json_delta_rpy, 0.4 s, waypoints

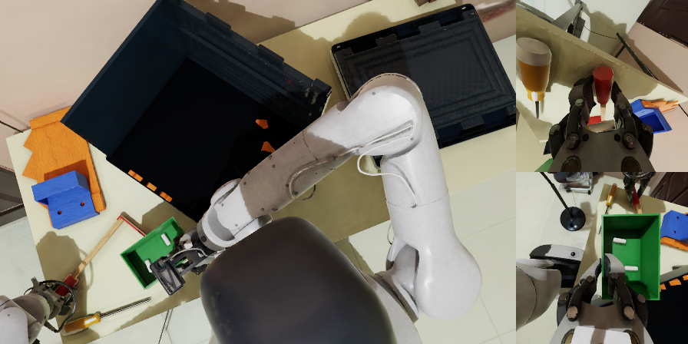R 244 155 178, -7 74 -67, 99 12 3, 3. L 345 447 23, 17 -9 -98, 91 39 12, 27. Camera 169 -7 1166, 16 -10 -98, -51 -86 0

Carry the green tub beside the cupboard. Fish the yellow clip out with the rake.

{"right": {"position": {"x": -16.4, "y": -112.3, "z": 36.1}, "rotation": {"roll": 0.8, "pitch": -0.6, "yaw": -0.8}, "grip": 0.00}, "left": {"position": {"x": 31.8, "y": -71.4, "z": 7.8}, "rotation": {"roll": -1.5, "pitch": -1.3, "yaw": -1.3}, "grip": 0.00}}
